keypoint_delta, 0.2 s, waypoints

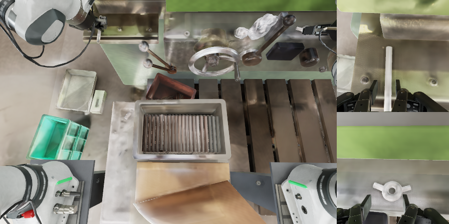R 533 570 486, -4 78 62, 100 2 4, 57. L -296 585 522, -1 91 42, 100 0 3, 34. Camera 723, -2 96 29, 100 2 0

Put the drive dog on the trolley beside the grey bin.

R505522517507501502498497503 L505455473495500499504499501
